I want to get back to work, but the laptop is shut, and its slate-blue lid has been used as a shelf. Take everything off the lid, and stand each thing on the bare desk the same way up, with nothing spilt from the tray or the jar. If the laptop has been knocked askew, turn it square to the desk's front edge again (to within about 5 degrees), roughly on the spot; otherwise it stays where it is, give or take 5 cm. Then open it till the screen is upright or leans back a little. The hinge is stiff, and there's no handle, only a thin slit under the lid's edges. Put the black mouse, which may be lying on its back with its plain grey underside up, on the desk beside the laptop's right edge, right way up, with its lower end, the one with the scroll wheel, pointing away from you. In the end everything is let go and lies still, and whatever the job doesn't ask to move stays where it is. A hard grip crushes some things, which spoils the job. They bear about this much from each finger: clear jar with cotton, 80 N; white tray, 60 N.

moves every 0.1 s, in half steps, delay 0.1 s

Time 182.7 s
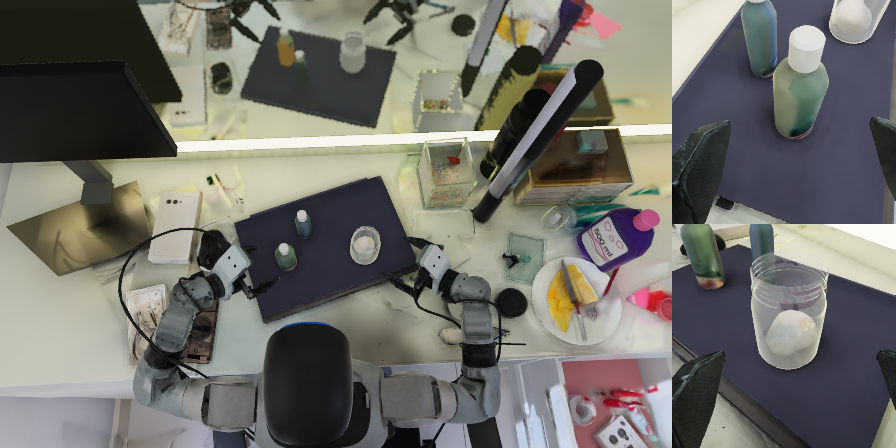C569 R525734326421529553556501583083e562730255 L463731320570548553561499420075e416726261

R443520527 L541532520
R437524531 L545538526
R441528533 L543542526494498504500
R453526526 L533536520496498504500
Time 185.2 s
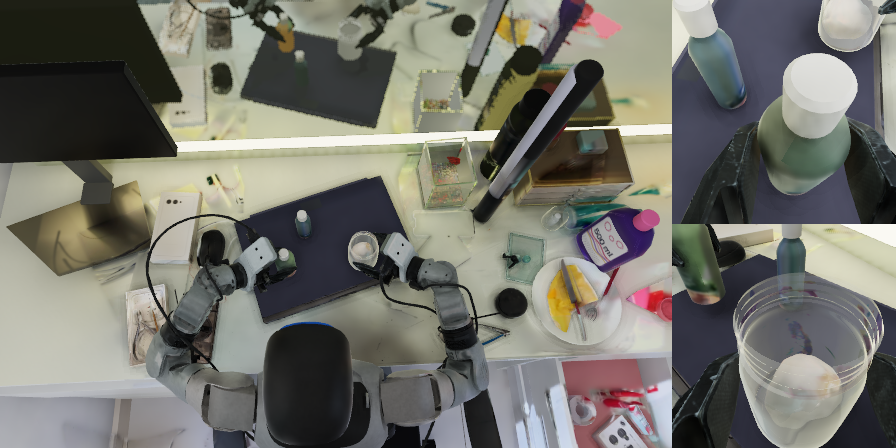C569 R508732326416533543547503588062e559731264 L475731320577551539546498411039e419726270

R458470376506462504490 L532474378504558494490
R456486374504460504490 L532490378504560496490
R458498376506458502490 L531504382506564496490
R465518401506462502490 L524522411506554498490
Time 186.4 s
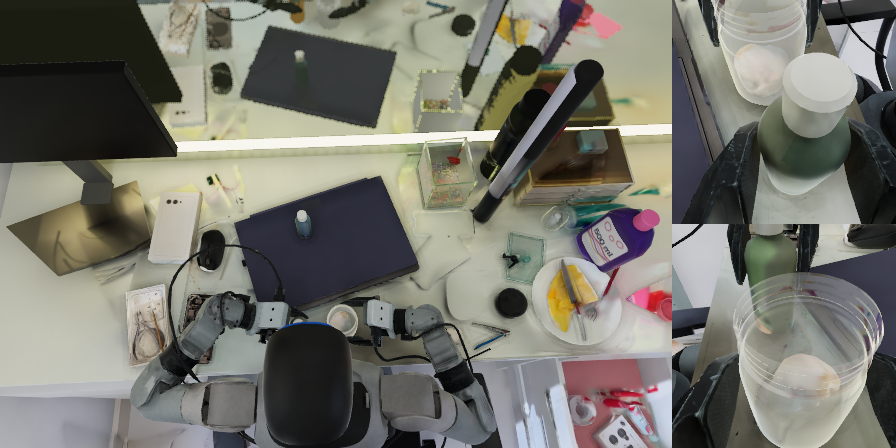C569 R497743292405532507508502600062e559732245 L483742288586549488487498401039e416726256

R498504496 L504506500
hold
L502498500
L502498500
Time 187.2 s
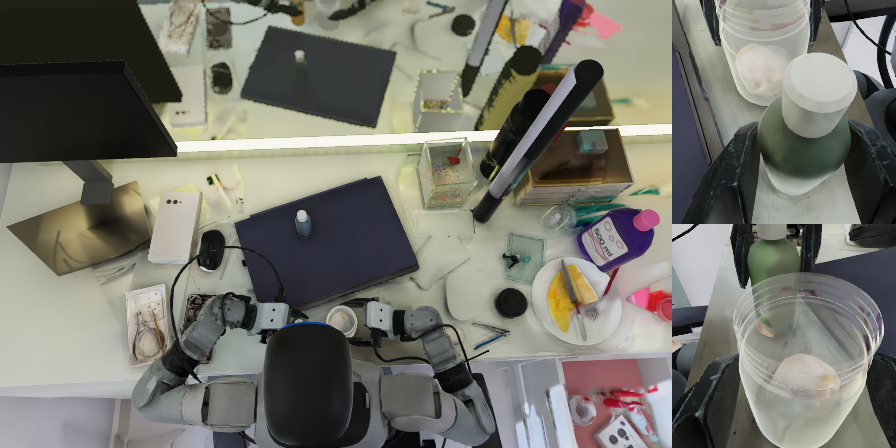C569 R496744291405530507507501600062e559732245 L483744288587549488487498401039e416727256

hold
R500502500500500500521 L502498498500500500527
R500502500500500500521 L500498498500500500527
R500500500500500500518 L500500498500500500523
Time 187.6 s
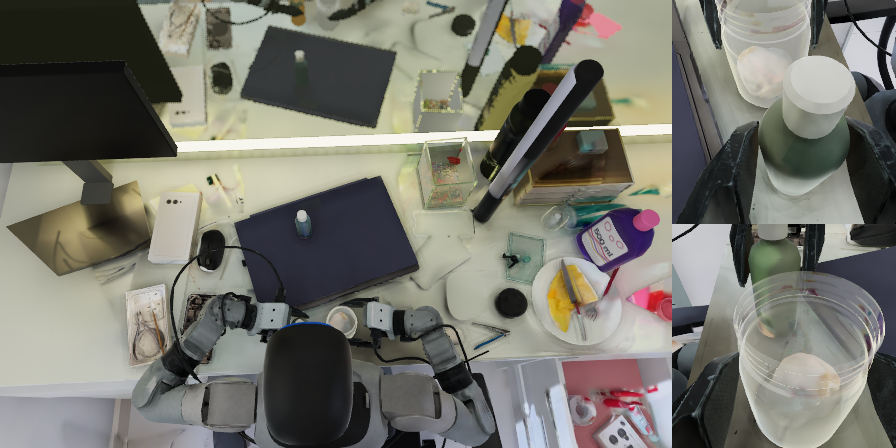C569 R496745291405531507507502600072e559732245 L483743288587548488487499401051e416727256

R498496500 L498502502500500502505
R498496500
R498496500
R498496500
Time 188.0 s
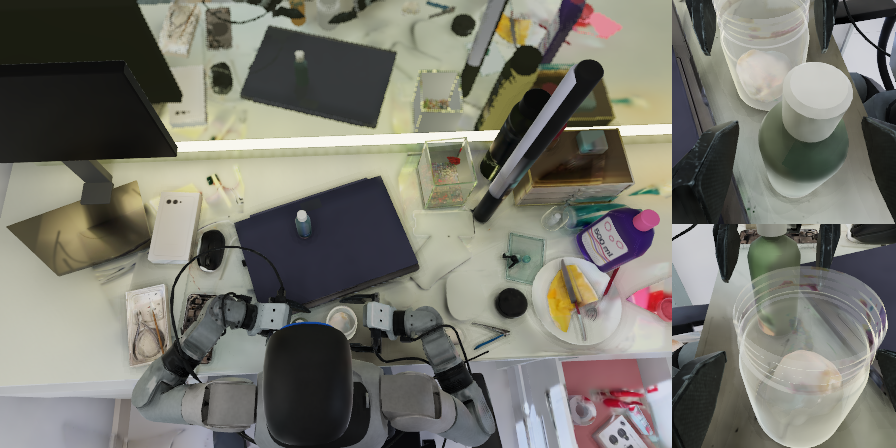C569 R496745291405531506507502600082e559732244 L484743288587548488487499401065e416727256

R506492500 L490494500
R514488499 L482484503
R536474500 L462458506
R554464499 L448438508
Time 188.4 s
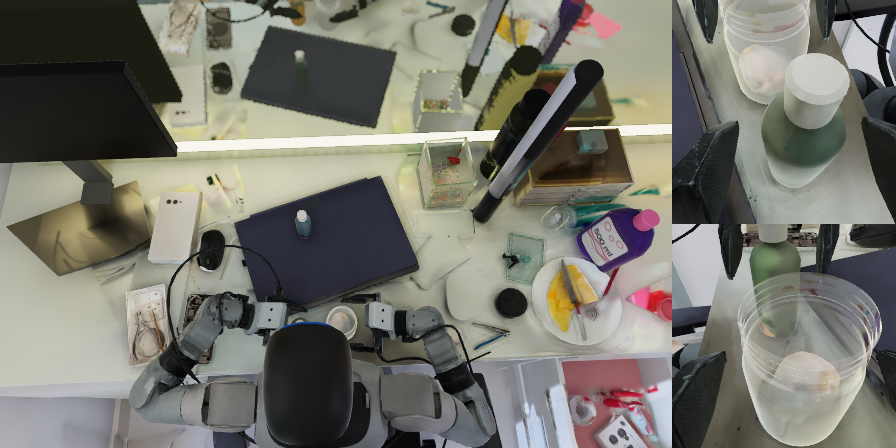C569 R498743291405530506507502600082e560731244 L481742288586549488487499401065e415725255

R564454499 L449422526500476498500
R564452499 L460414544502454496500
R550460502 L477418555502434496500
R536472502 L489426563502426498500
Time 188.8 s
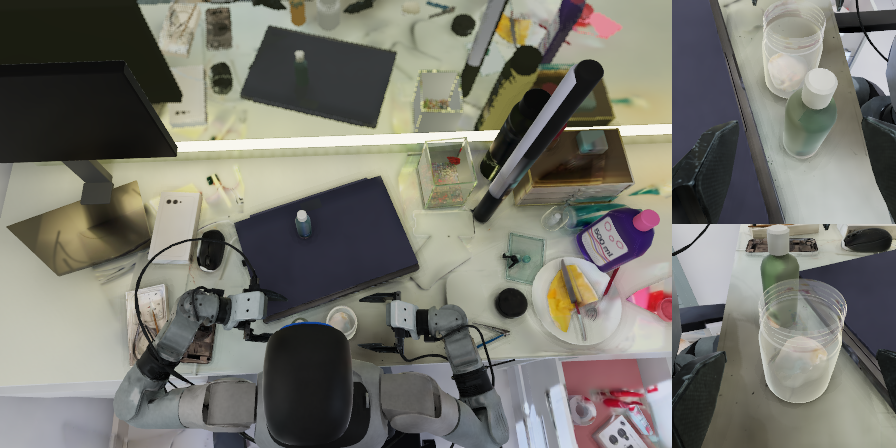C569 R507736290405530506507502600082e563726242 L473730293587549502504499400065e412718254

R522486505e516476497 L495432572500422500500e487452529
R512494503e516476497 L494436582498424500500e486424537
R506498504 L495460600494460498500
R502500504 L497478618492492494500
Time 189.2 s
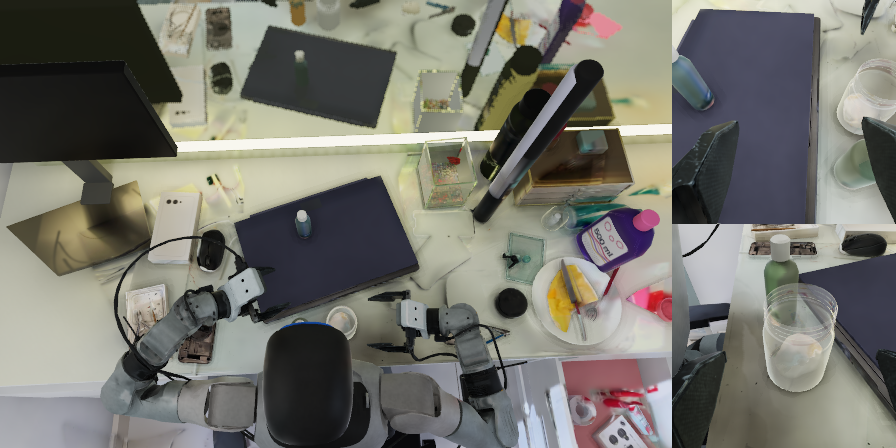C569 R511734290405530506506501600082e566723241 L472717306578549539543503410065e410710259

R504502504 L492526635492496496500
R506502504 L488576631488488501500
R504500504 L485598609490474502500
Re508486500 L486584595498466504500
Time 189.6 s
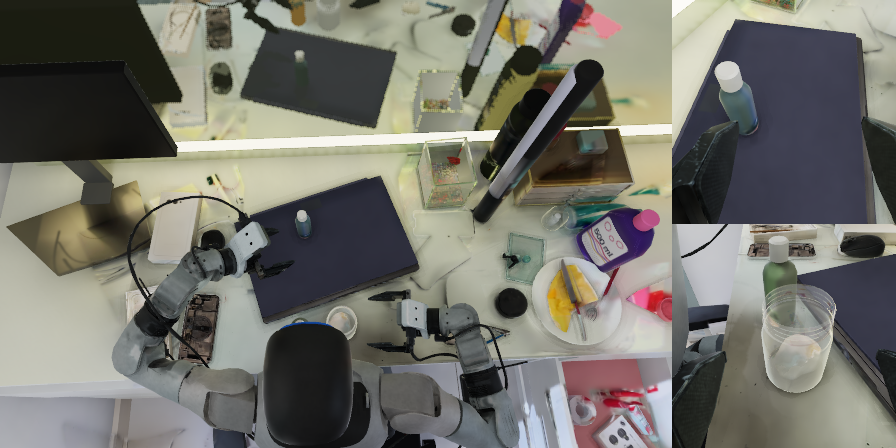C569 R511734290405530506507501600082e566722241 L473721327578548540547498412065e414709272

Re508484500 L487552567504472504500
L490530549504480502500
L491510528504488502500
L497498516504494500500
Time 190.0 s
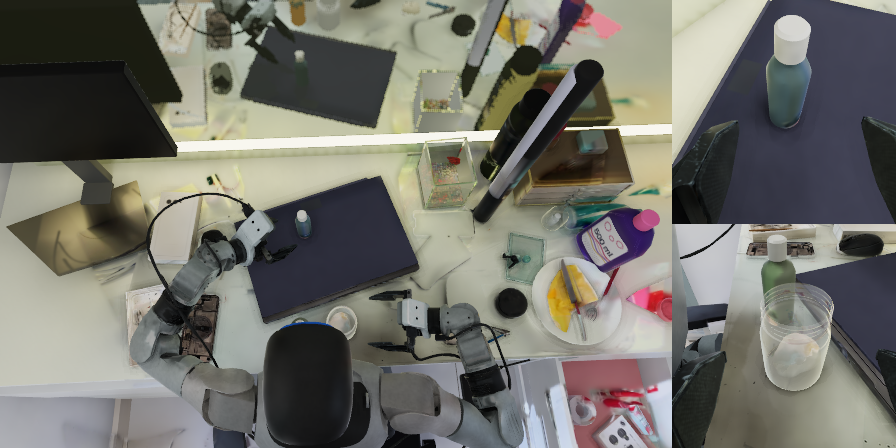C569 R511734290405530506507501600082e567720241 L472732337571550550559497419065e417715276

L496492510
L496490508
L498488508
L498488508
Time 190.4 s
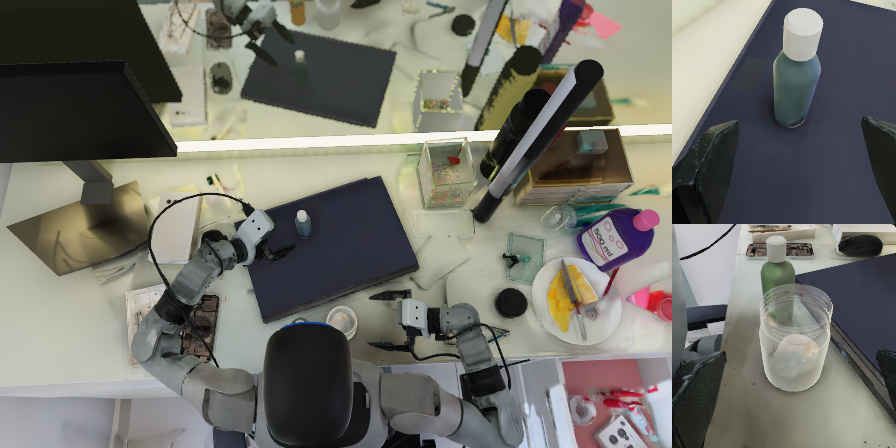C569 R511734290405530506507501600082e567720241 L471733337570551551560497420065e417716276

L498488508
L498490506
L500490504
L500494502
hold
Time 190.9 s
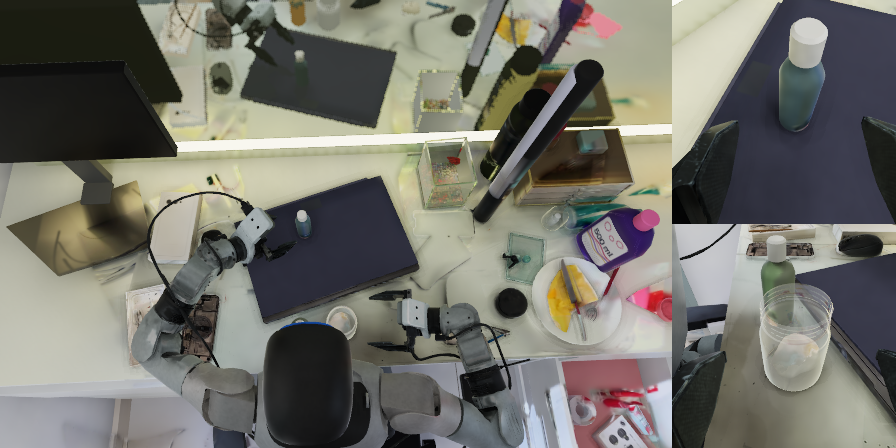C569 R511734290405530506507501600082e567720242 L471732338570550552561498420065e417715276

hold
hold
L508504504
L514506507
L531518515
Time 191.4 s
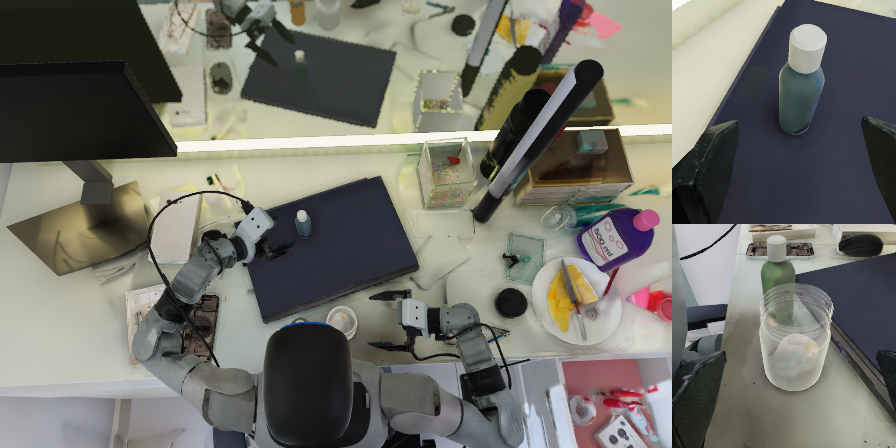C569 R511734290405530506507501600082e567720242 L472731339570549552560499420065e418716277

L539530520
L543536524
L537540526
L529534521
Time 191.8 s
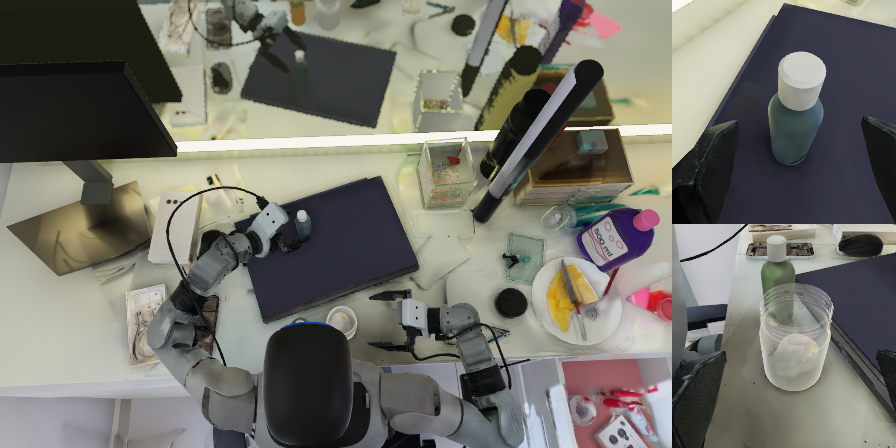C569 R511734290405530506507501600082e567720242 L479734343571548552560498420065e423719282

L521526517
L510514508
L506508502
L504504498500500502460
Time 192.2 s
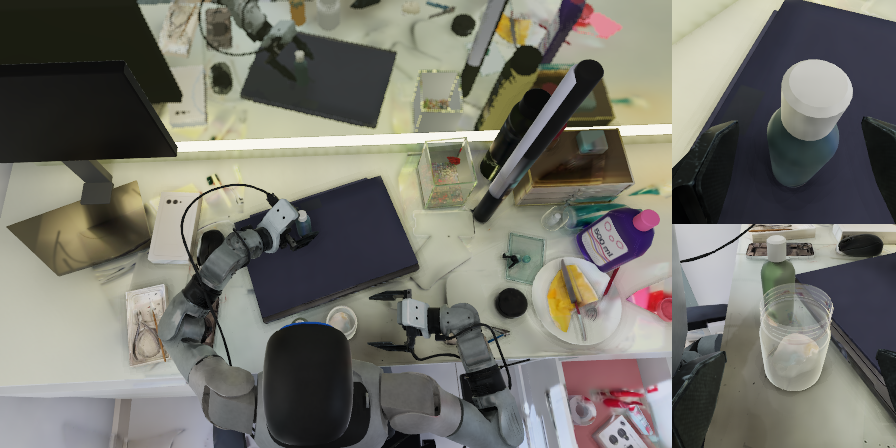C569 R511734290405530506507501600082e567720242 L482738346570549552561498421065e426720285

L504504498500502500460
L504504496500502500460
L504502498500502500469
L502502498500500500470
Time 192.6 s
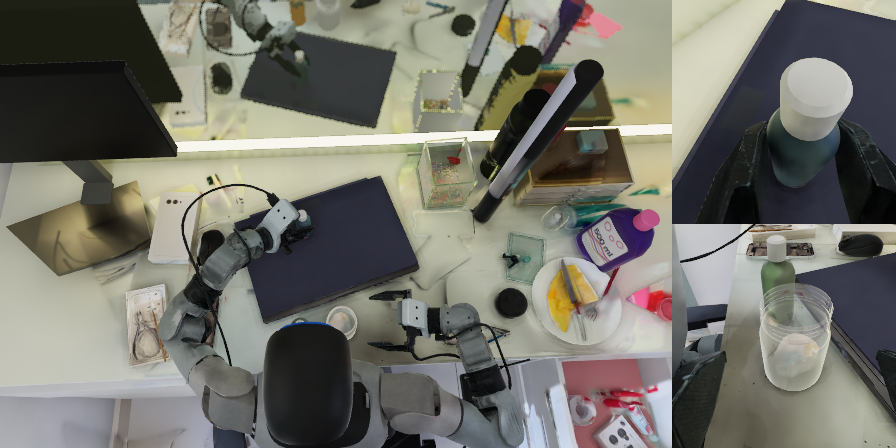C569 R511734290405530506507501600082e567720242 L482738346569549553561499421031e426720285

L502502498500500500470
L502502498500500500470
hold
hold
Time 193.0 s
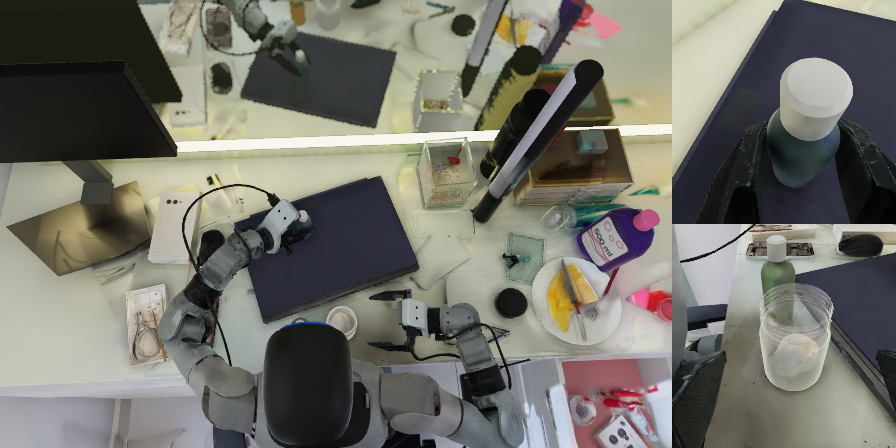C569 R511734290405530506507501600082e567720242 L483738345570549553561499421031e426720285

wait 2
L500492500
L500482500
L480462511498490500490
L463444524500480500490
L428442545502464500490
L407450556502454498490
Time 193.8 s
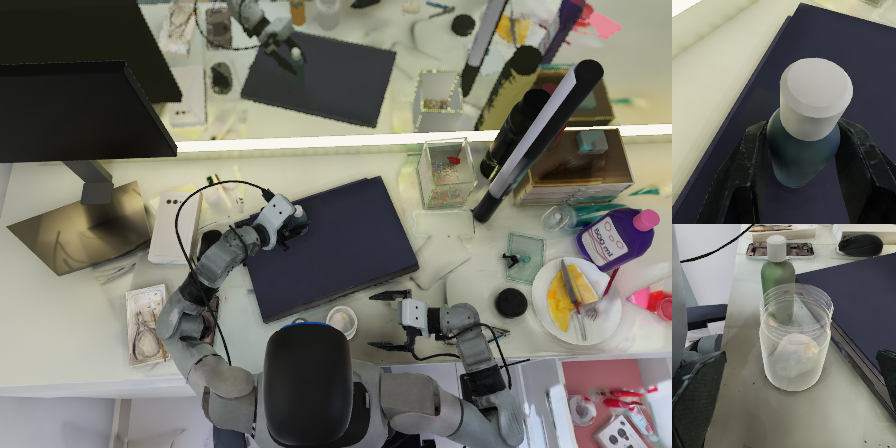C569 R511734290405530506507501600082e567720242 L479733347565551557566499425031e426718285

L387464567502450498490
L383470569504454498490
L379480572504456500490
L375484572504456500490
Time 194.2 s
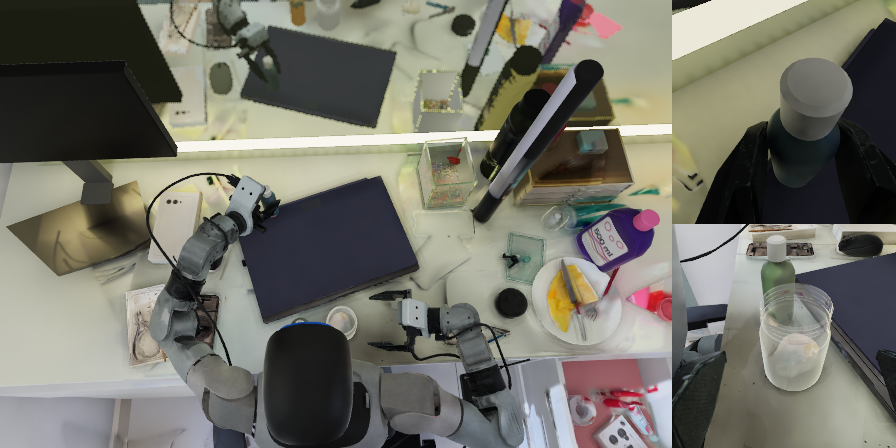C569 R511734290405530506507501600082e567720242 L460730357547551572584498446031e424715286

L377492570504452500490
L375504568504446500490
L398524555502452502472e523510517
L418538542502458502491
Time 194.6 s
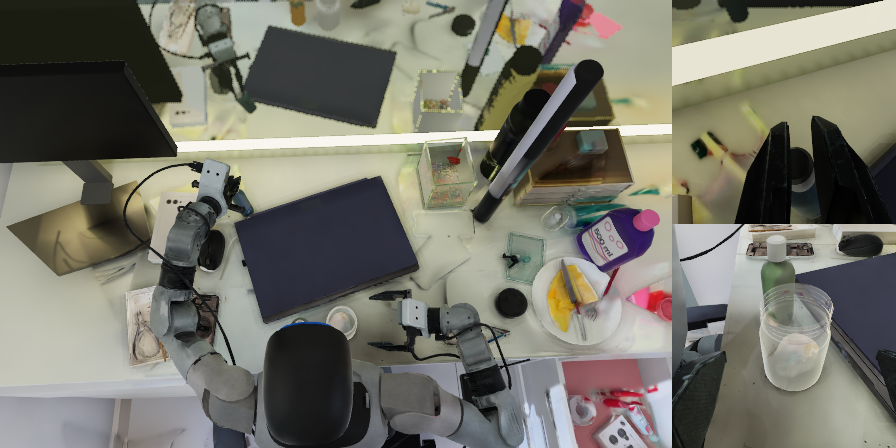C569 R511734290405530506507501600082e567720242 L441730369526550582596498471005e425713287

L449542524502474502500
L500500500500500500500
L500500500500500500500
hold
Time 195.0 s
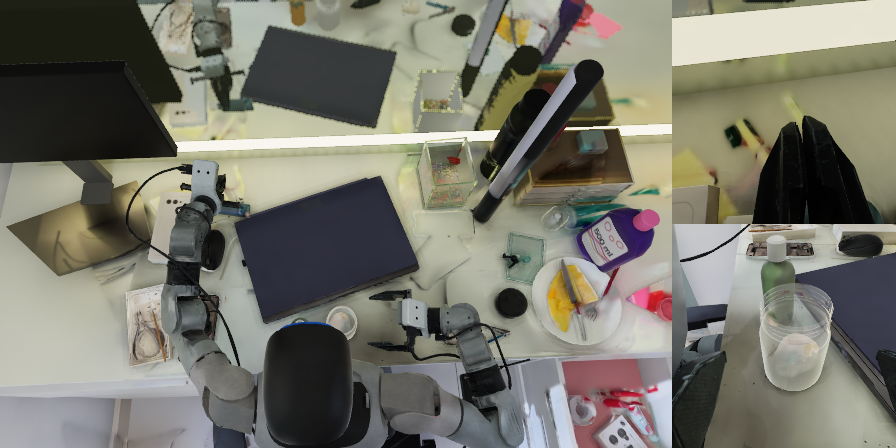C569 R511734290405530506507501600082e567720242 L434737371515551584599498483000e428716289

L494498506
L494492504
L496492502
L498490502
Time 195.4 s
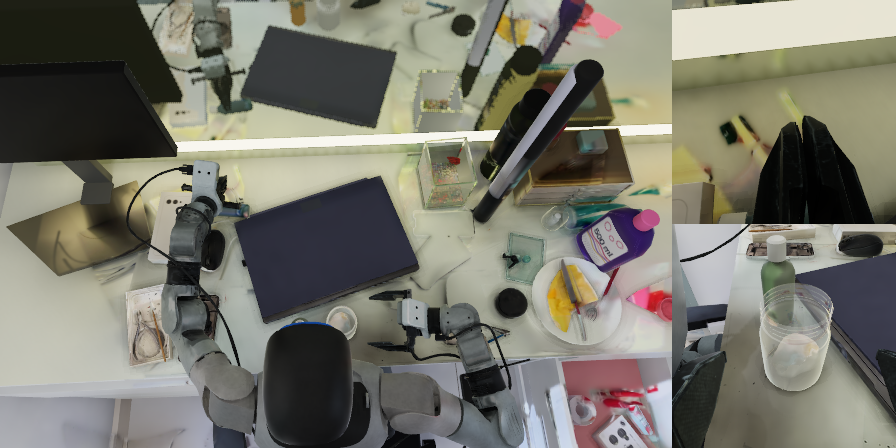C569 R511734290405530506507501600082e567720242 L434738371516552584599497484000e428716289

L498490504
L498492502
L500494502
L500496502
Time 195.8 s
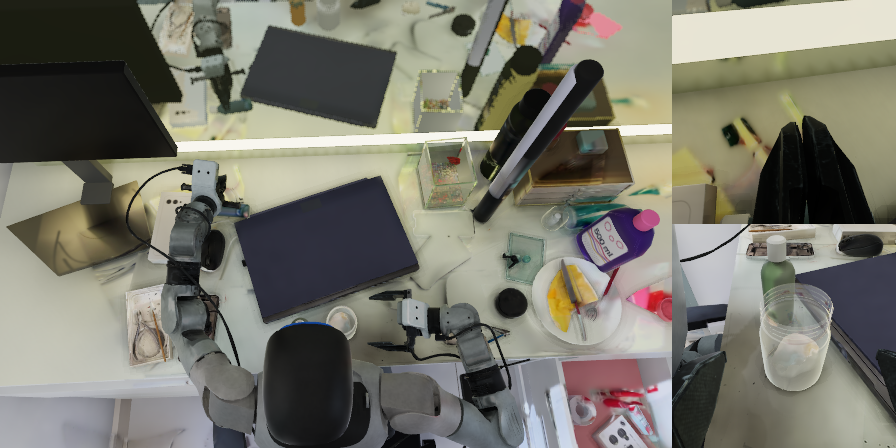C569 R511734290405530506507501600082e567720242 L434737371515552584599497484000e428716289

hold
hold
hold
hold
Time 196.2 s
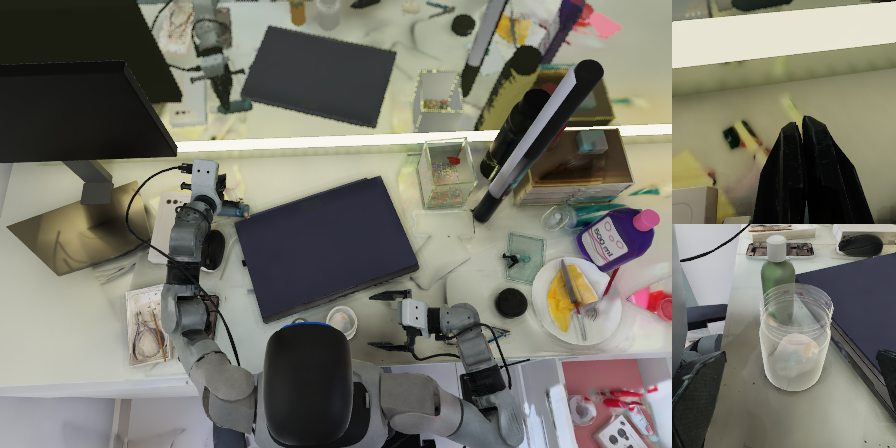C569 R511734290405530506507501600082e567720242 L434736372515551585599498484000e428716289

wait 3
L500498496496494494540
L500494494493488488540
L499490486483474473540
L501484482478462461519
L499486476470454451506
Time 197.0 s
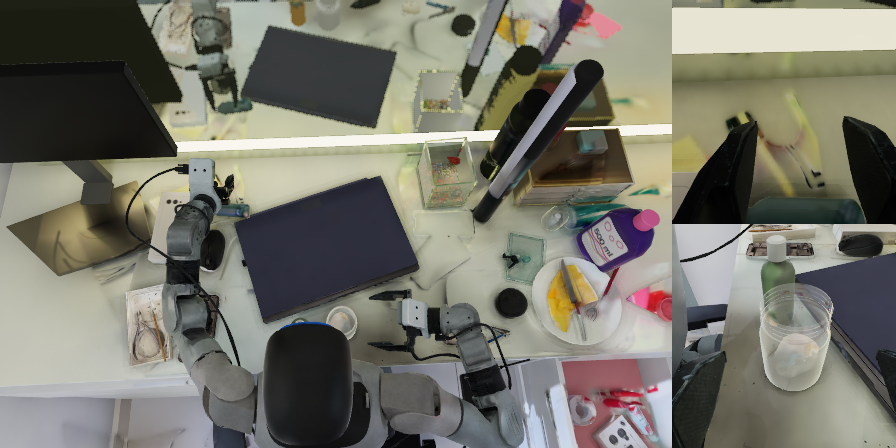C569 R511734290405530506507501600082e567720242 L433735371510555583599489495047e429715290

L497490472465450446500
L497498468465448444500
L501504468465448444500
L501510468465448446500
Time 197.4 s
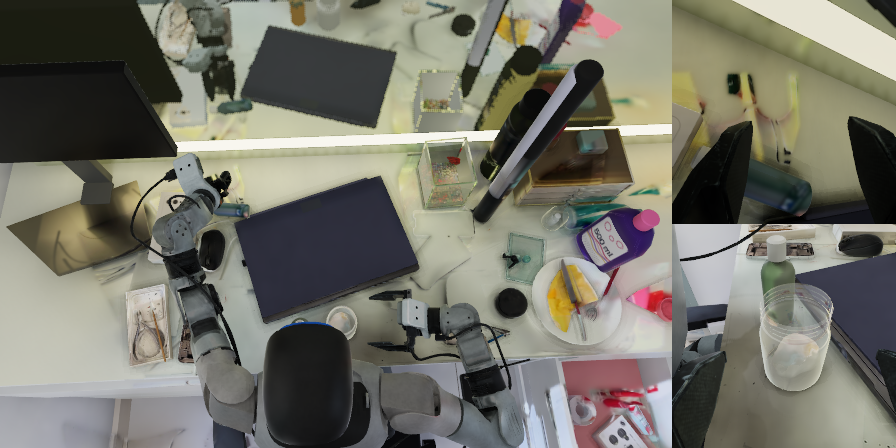C569 R511734290405530506507501600082e567720242 L432733366502568574588464531050e435713294

L499512470465448446500
L499522472467448445500
L499524474467446445500
L501532474467446445500
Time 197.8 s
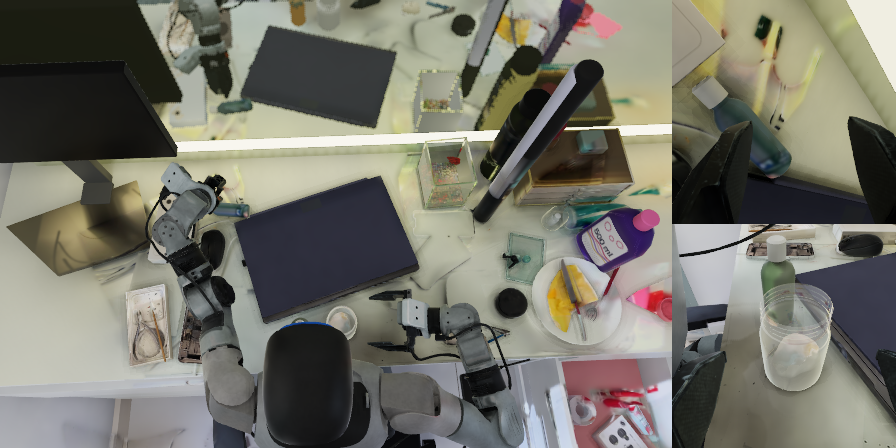C569 R511734290405530506507501600082e567720242 L431736361503581559557450565050e439713297

L501536476468446447500
L499540476470450451500
L499542478470452453500
L501532484478464465500
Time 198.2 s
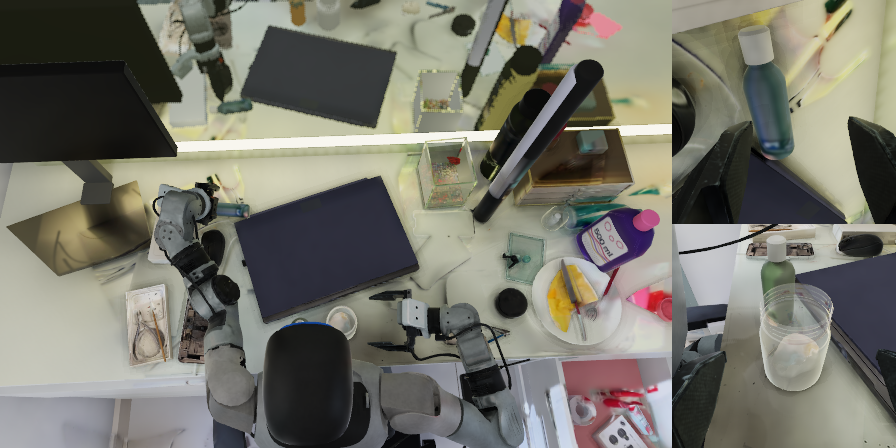C569 R511734290405530506507501600082e567720242 L430743356513588545516453587050e441714297

L503524488483476477500
L502510494492490490500
L504506496
hold
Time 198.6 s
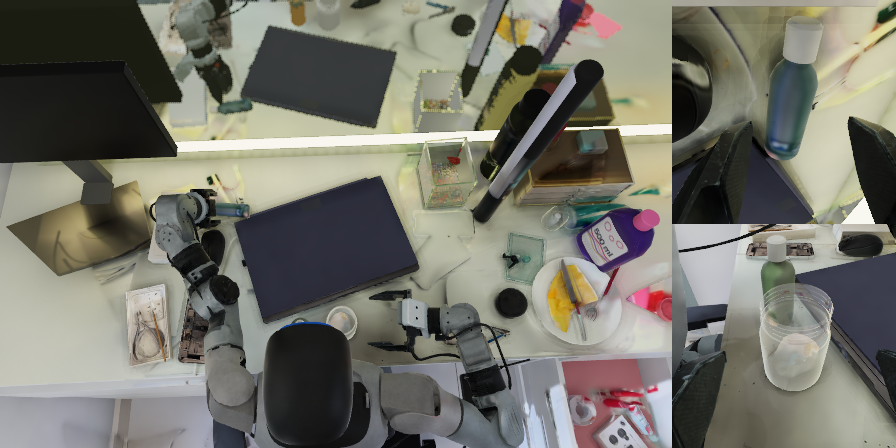C569 R511734290405530506507501600082e567720242 L431746354520590540495461592050e441714297

hold
hold
hold
hold
hold
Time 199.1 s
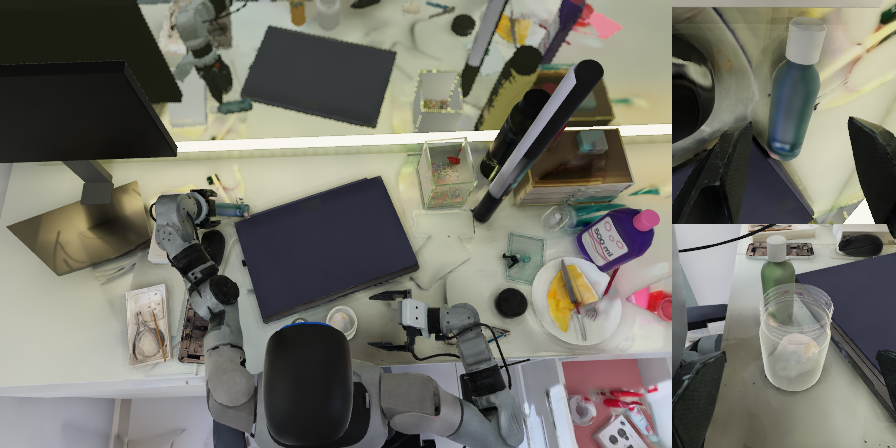C569 R511734290405530506507501600082e567720242 L431747354520590539496461592050e441714297

hold
hold
hold
L502510504502500500500
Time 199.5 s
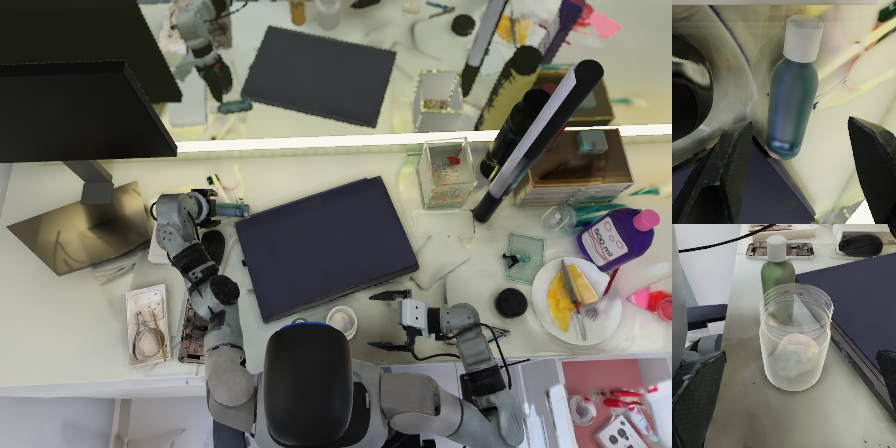C569 R511734290405530506507501600082e567720242 L431746354519590539497461592050e441714297

L504520508
L509536514502500500500
L509550516500500502500
L505548514
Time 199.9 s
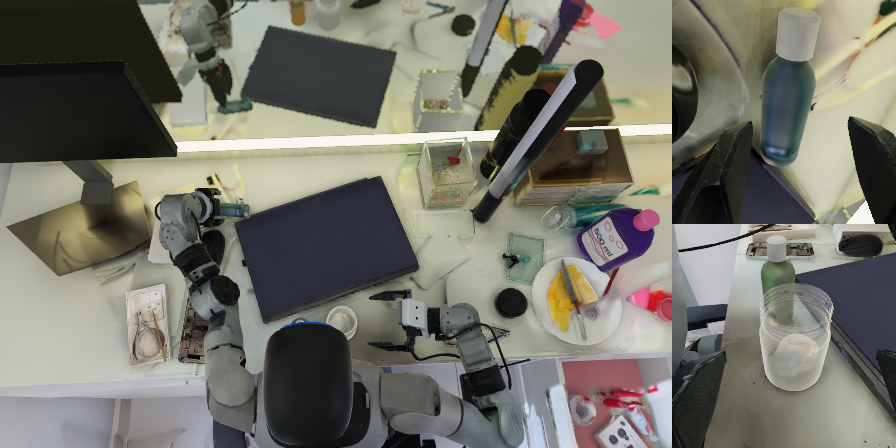C569 R511734290405530506507501600082e567720242 L433749356520589541497459591050e441714297

L502540510
L502522506
L500510502
L498506500500498500460
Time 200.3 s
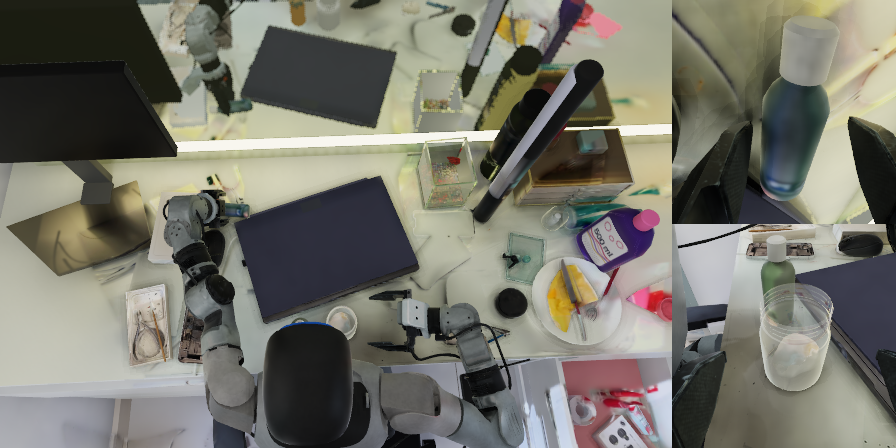C569 R511734290405530506507501600082e567720242 L434755358519589541498459591050e439713297

L498506498500498500460
L498504498500498500464
L498504498498500498469
L498506498498500498469e496494500
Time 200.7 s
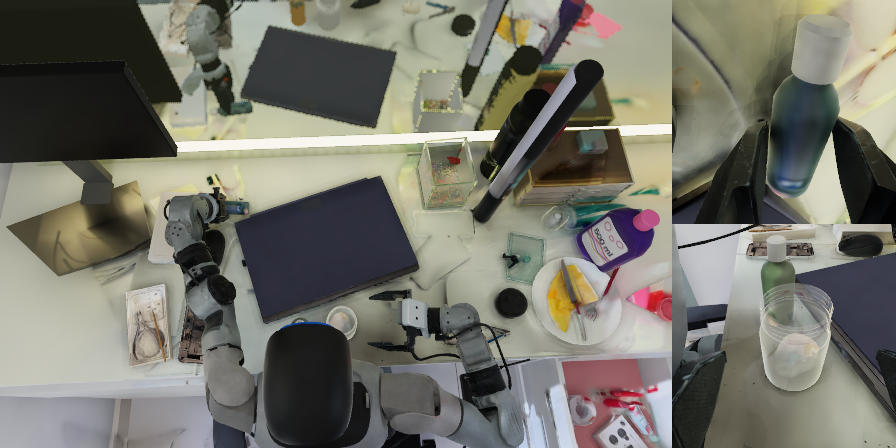C569 R511734290405530506507501600082e567720242 L433755358519589542497458591032e440713297

L500506498498500500469e498498500
L504504498
L502504496
L500504498
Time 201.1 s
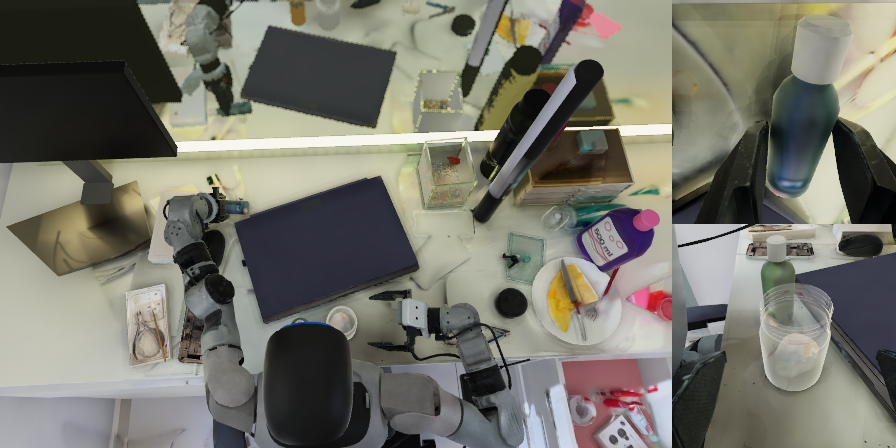C569 R511734290405530506507501600082e567720242 L433755358519589542497458591032e439712297

hold
L500504496
L500504498
L500502498
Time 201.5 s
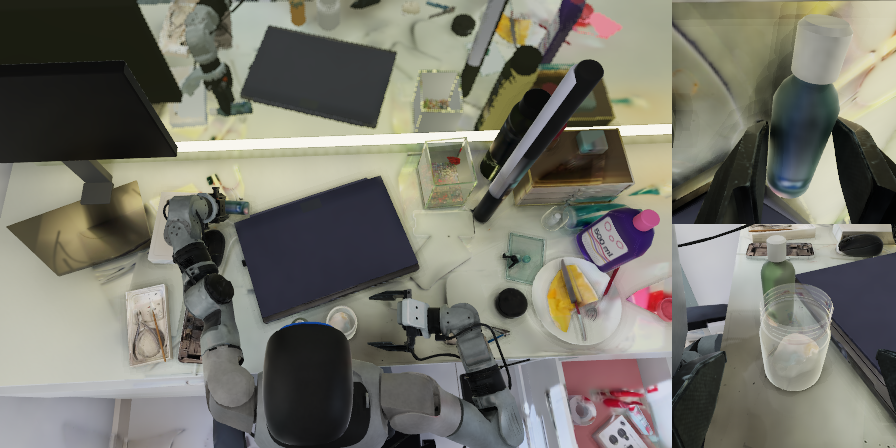C569 R511734290405530506507501600082e567720242 L434755358519589542497458591032e439712297

hold
hold
hold
hold
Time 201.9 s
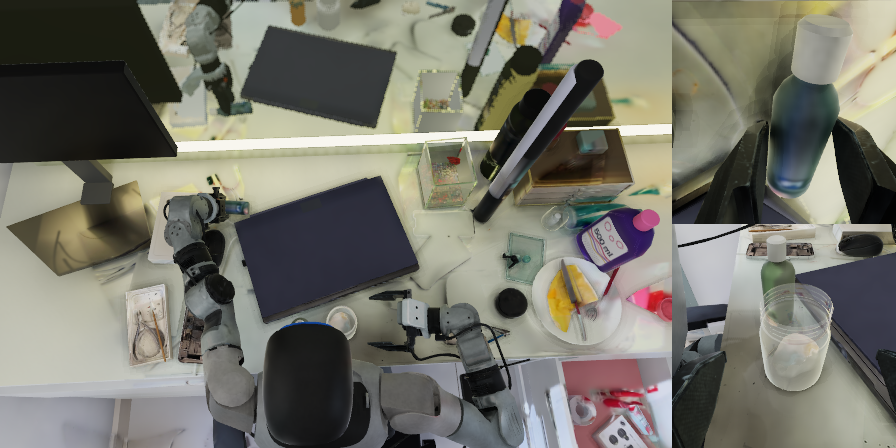C569 R511734290405530506507501600082e567720242 L434755358519589542497458591032e439712297

L500492498
L500484498
L500458500
L500432506
L497420518515504513490
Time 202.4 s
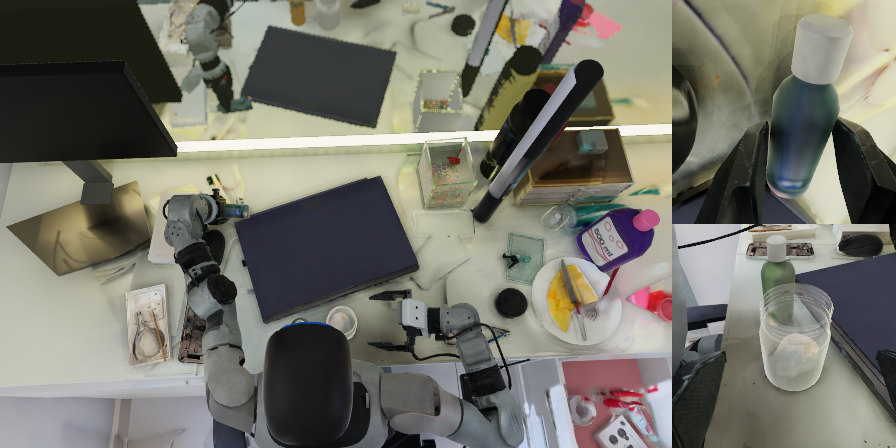C569 R511734290405530506507501600082e567720242 L433753356518591537498463593032e441713297

L495422526523508529490
L495444532528516551490
L487460533533518565490
L486468537535522574490
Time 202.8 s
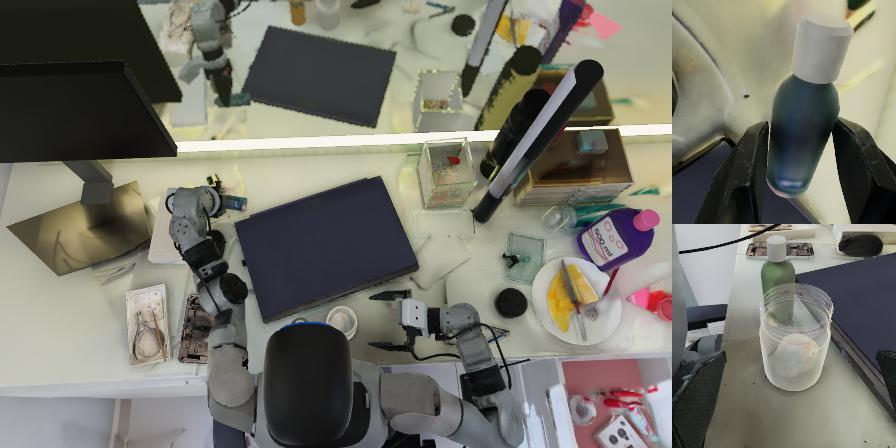C569 R511734290405530506507501600082e567720242 L433746358505590543511456589032e445715298

L488464541540524578490
L492460542540526580490
L498460542540528580490
L500458542540528580490
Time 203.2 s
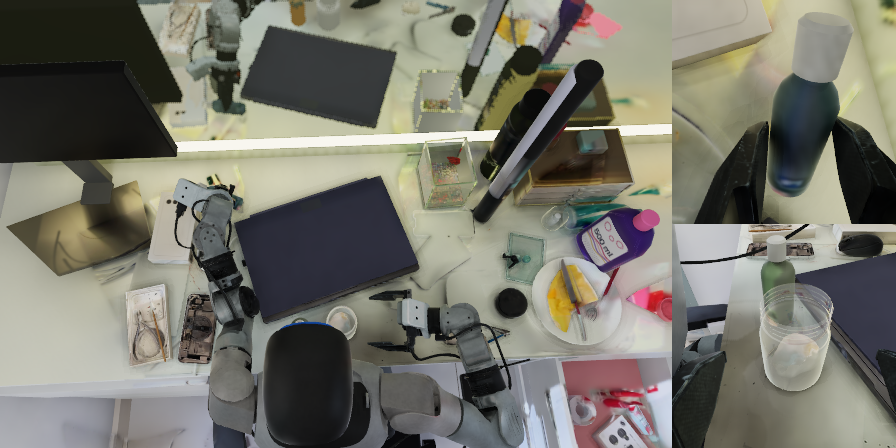C569 R511734290405530506507501600082e567720242 L430746363474577559543454578032e449724294

L502458542540528580490
L502456542540526580490
L502458540540526580490e499528476
L502462534535524570490e499520482
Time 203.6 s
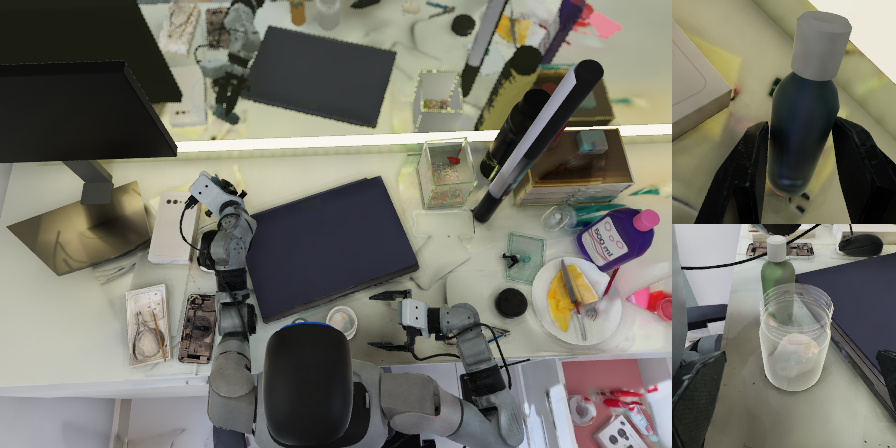C569 R511734290405530506507501600082e567720242 L429744368456548576573469561032e448731289

L501464530531520561490
L503466524524516543490
L503468520519510529490
L503472512515506515490
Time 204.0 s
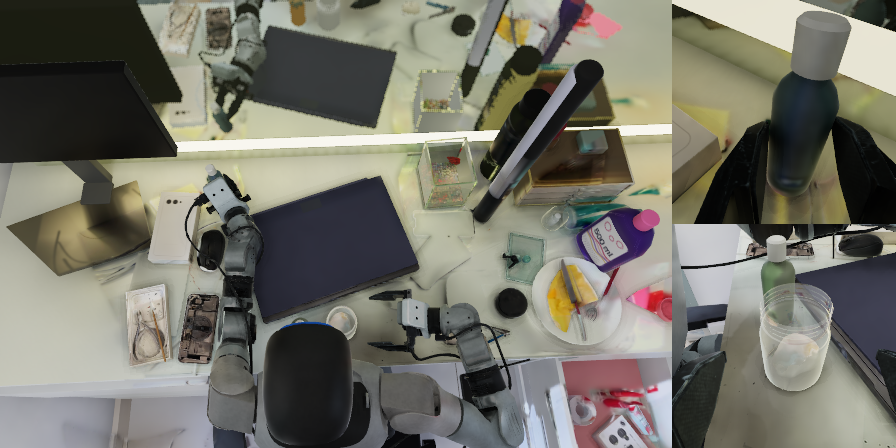C569 R511734290405530506507501600082e567720242 L429743372453523585586488550032e448734286

L500476508510504508490
L502472508508504504490
L502474508508502502490
L502474508508502502490
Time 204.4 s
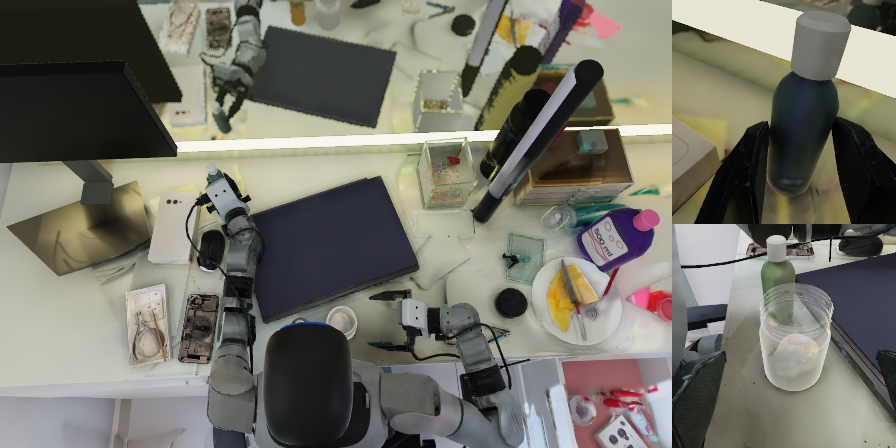C569 R511734290405530506507501600082e567720242 L429743372454519586587491549032e448734286

L502474508508502502490
L502478506506502502490
L500484504
L500488502
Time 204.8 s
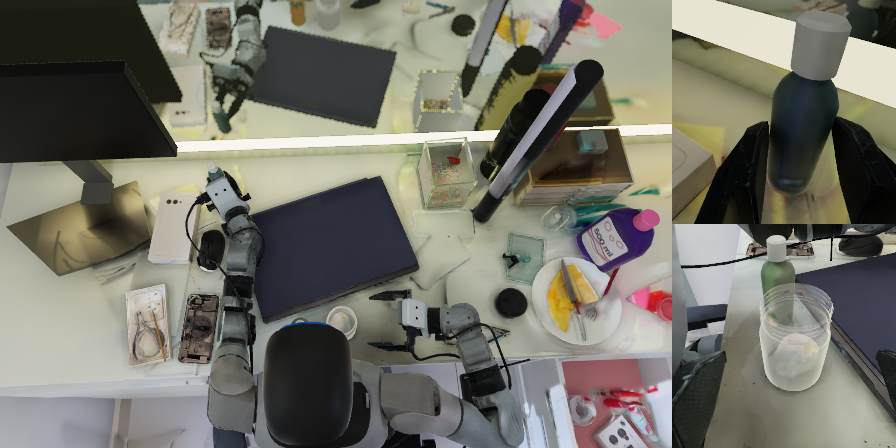C569 R511734290405530506507501600082e567720242 L429741373454517587587490548032e448734286

L498494502
hold
hold
hold
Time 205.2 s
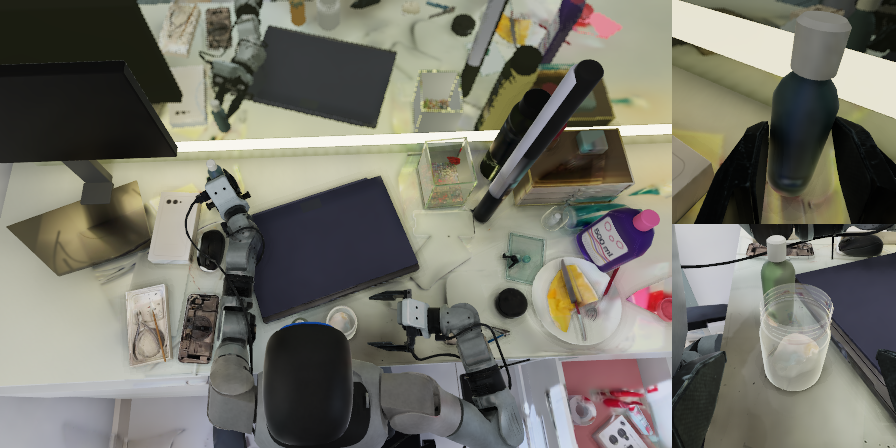C569 R511734290405530506507501600082e567720242 L429739373454516588587490547032e448734287

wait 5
L500506500
L502512500
L502522500
L504528500
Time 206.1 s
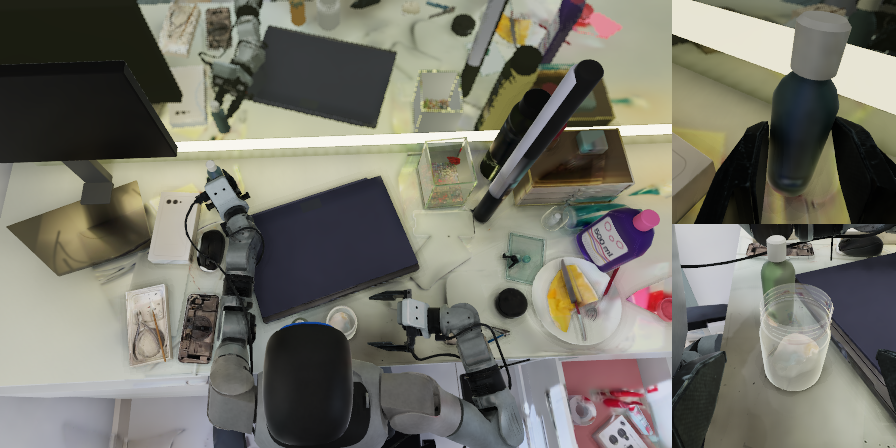C569 R511734290405530506507501600082e567720242 L429741373454516587587490548032e448734287

L502528500
L502526498
L502518498
L504512500
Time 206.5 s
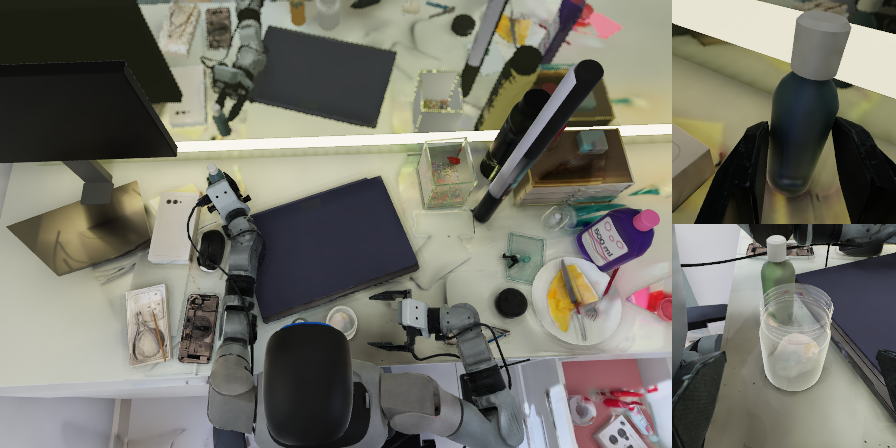C569 R511734290405530506507501600082e567720242 L429744373454515587587490548032e449734287

L504512498
L504512498
L504512498
L504512498
